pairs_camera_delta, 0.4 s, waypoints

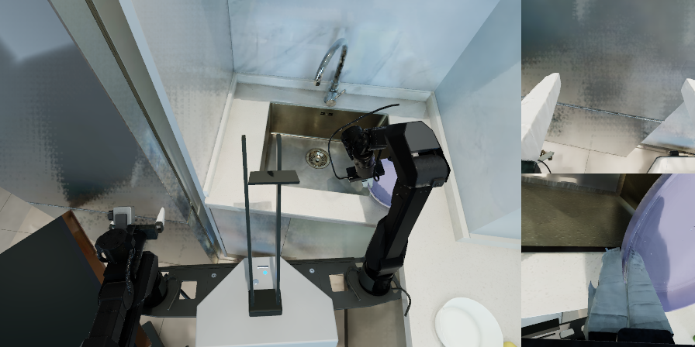R 364 38 973, 36 46 81, 93 -24 -27, 4. L -333 112 813, -7 -63 78, 100 -2 8, 101. Camera 904, 1 -50 -87

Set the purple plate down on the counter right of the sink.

R: position x=+64 y=+29 z=-8 rotation rx=+1.3 ry=+3.6 rz=+5.4 grip=-4
